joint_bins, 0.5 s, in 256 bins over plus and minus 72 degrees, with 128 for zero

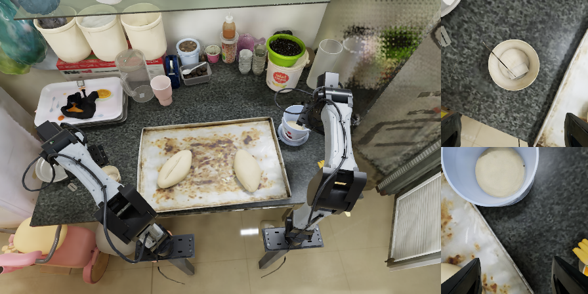R joints -14 90 93 -74 0 18, 330 -310 221, 31 -8 -95, -50 -86 -10, 53. L joints 44 84 85 -73 6 18, 237 437 210, 29 14 -95, 43 -90 0, 77. Camera -177 33 964, 51 -3 -86, -7 -100 -1

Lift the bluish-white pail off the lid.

125 153 140 128 131 163 135 147 157 123 157 124 121 156
